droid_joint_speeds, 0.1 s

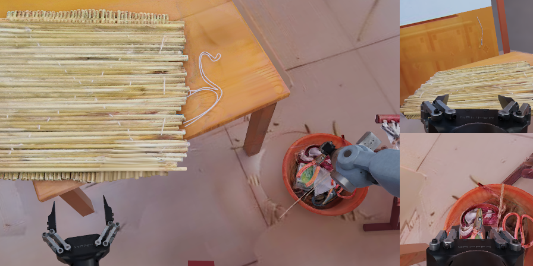R joints -38 36 -41 70 139 17 26, 393 -477 194, 39 -22 -89, -86 -43 -27, 39. L joints 98 -71 -25 -127 1 5 -5, 409 184 579, 97 -16 -19, -20 -95 -23, 90. Camera 124 53 1385, 37 -16 -92, -39 -92 0

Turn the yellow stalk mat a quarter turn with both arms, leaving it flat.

[-0.11, -0.27, 0.03, 0.42, 0.06, -0.07, -0.22, 0.62, 0.03, 0.06, 0.07, 0.06, 0.29, -0.17, -0.06, 0.19]
